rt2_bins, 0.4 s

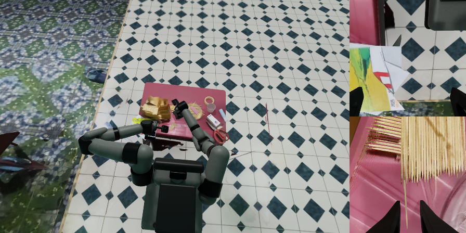R 513 4 13, 21 12 -97, 55 -84 2, 20. L 305 176 129, 0 1 -100, -100 3 0, 89. Camera -152 16 1259, 47 1 -88, 6 -100 2

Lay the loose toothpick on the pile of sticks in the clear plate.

0 130 129 126 128 128 128 200 128 128 128 128 128 128 3
